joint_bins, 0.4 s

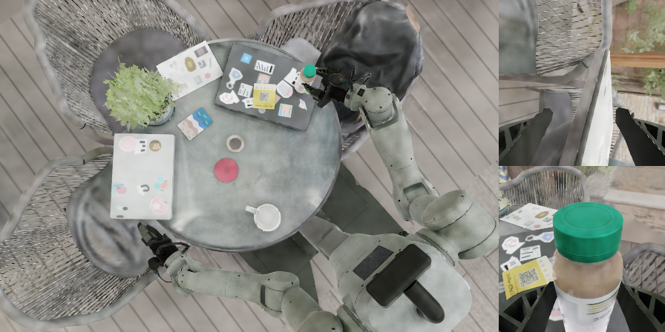R joints -94 -79 110 -103 -7 36 39, 512 -301 143, 86 21 -47, 23 -97 -1, 51. L joints 78 -85 -136 -61 -72 37 -1, 523 466 25, 94 9 -34, 34 4 94, 61. Camera 378 86 1230, 4 -4 -100, -68 -74 0

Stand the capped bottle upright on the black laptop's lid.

127 127 127 133 128 122 127 113 128 128 128 128 128 128 128 192
